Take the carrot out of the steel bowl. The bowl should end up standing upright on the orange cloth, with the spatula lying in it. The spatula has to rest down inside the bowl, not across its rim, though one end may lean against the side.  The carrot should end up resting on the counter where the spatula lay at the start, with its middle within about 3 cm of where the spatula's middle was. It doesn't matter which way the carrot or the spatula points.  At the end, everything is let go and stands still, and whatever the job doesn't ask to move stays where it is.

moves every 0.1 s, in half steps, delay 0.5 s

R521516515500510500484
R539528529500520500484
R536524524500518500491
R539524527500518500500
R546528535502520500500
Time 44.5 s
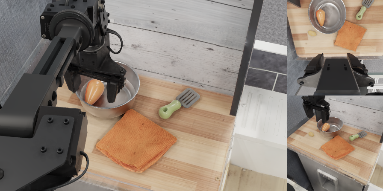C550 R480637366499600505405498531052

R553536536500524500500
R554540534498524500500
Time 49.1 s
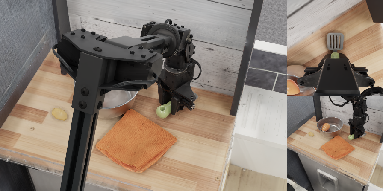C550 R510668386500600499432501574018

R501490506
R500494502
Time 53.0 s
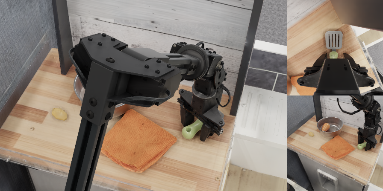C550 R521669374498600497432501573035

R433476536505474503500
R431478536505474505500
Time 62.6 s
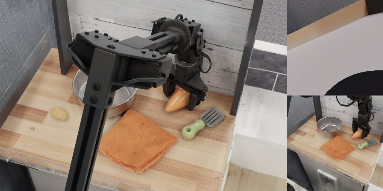C550 R515671391500600500423501564045

R514432472502508498490
R519458459505512497490
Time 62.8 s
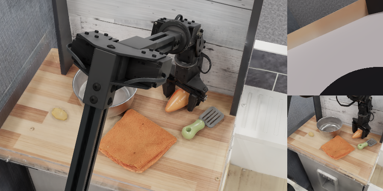C550 R515671391501600500423501564045

R517482450502512500494
R512490466500510500500
R511494478502506498500
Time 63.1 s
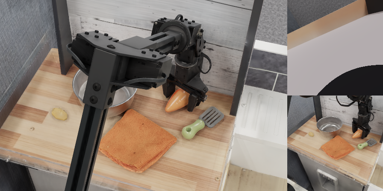C550 R515668390500600498423501564045

R508502481502504498500
R507504479500504500500
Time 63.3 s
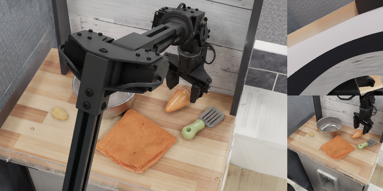C550 R517663386500600499426501567037

R508500483502504498500
R507500485
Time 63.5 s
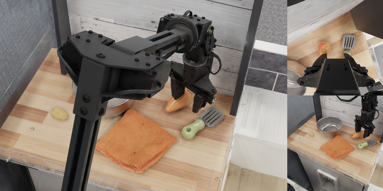C550 R518663383500600498428501569037

R507500487502504500500
R507500487
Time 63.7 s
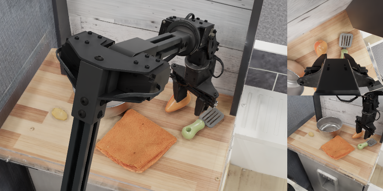C550 R519663380500600498429501571037

R505500487
R504498491
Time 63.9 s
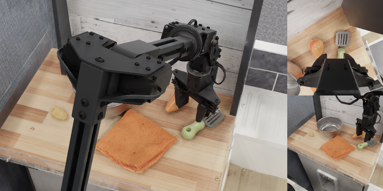C550 R519664379500600498430501572037

R503494497
R502494500
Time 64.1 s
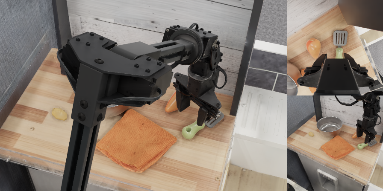C550 R520665377500600498431501572037

R502492502
R500492502
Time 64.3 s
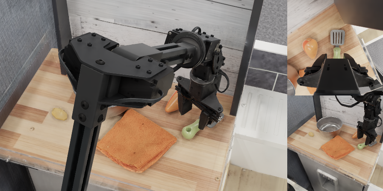C550 R520666376500600498432501573037

R502494500
R502494500
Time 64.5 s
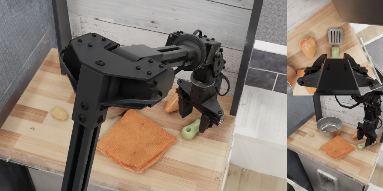C550 R520666375500600498432501573037

hold
hold
hold
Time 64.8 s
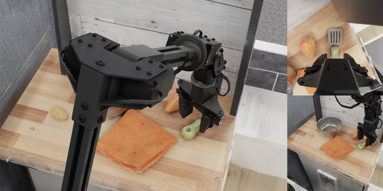C550 R521666375500600498432501573037

hold
R500526500498504500500
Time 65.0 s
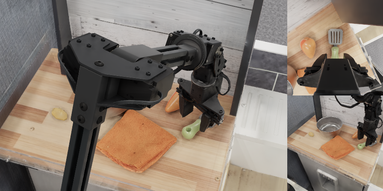C550 R521665375500600499432501573037

R498554500
R496550499
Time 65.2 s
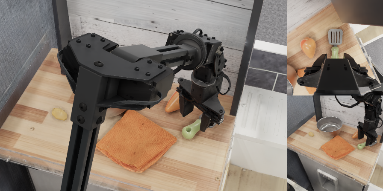C550 R521665375500600499432501573037

R495538495495502503500
R497518497498502502472
R498510500498502502472
R498508500498502502484
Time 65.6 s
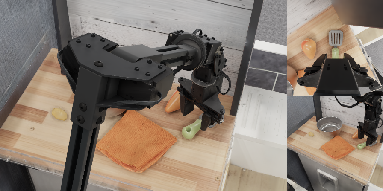C550 R521667377502600502432500573037

R498508500498502502491
R498508500498502502491
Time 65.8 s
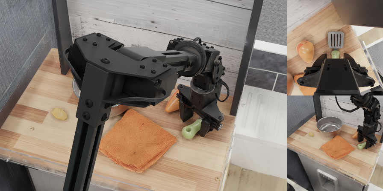C550 R521670376501600501432500573037

R496508499498502502491
R493468505500500500490
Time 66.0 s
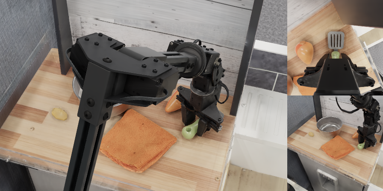C550 R521671376501600501432500573018

R489428512502498500490
R463414519
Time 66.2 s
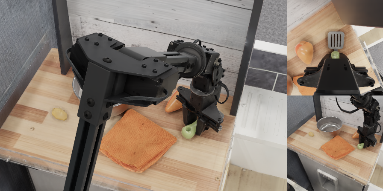C550 R521671376501600501432500574018

R446412531507498495490
R428446531503494497490
R422474530502494498490
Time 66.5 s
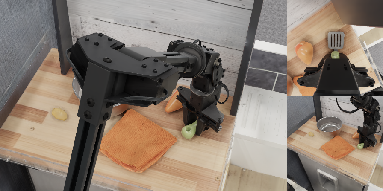C550 R521671376501600500433500574018

R427488525
R427490525
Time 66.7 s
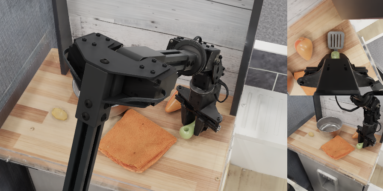C550 R520664375499600498435501576018

R425492526
R427492525
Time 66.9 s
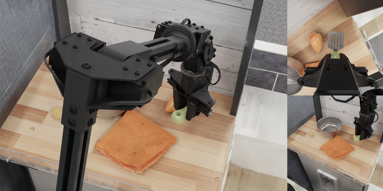C550 R513659378500600499434501575018

R427490525
R431490524
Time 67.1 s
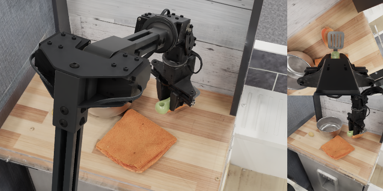C550 R506659381500600499434501575018

R440488524
R451488520
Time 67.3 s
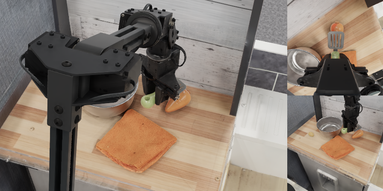C550 R500658384501600500434501575018

R462494516
R468498514
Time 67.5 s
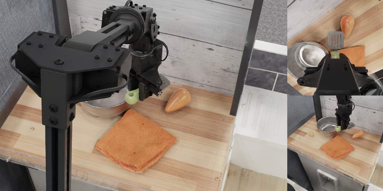C550 R493658385501600499434501575018

R473498512
R477498509
